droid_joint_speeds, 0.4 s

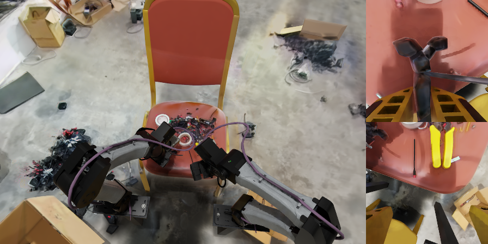R joints 50 57 40 -54 10 26, 152 -91 111, 34 14 -93, 39 -92 0, 94. L joints -34 77 35 -33 0 0, 203 96 34, 21 -14 -97, -55 -83 0, 16. Camera -159 -8 932, 52 4 -85, 10 -99 2

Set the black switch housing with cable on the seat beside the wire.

[0.00, 0.00, 0.00, 0.00, 0.00, 0.00, 0.00, 0.00, -0.04, 0.05, -0.10, 0.00, 0.00, 0.62]
